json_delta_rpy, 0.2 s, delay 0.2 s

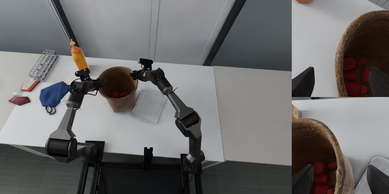R 432 46 280, 52 43 -74, 27 -90 -34, 69. L 344 295 275, 62 2 -79, 32 -92 22, 69. Camera -168 -26 1073, 50 2 -87, 9 -100 2

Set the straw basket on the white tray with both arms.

{"right": {"position": {"x": 0.7, "y": 3.3, "z": -4.3}, "rotation": {"roll": -0.8, "pitch": 0.3, "yaw": 0.4}}, "left": {"position": {"x": 2.9, "y": 0.1, "z": -0.1}, "rotation": {"roll": -0.1, "pitch": 0.3, "yaw": 0.2}}}
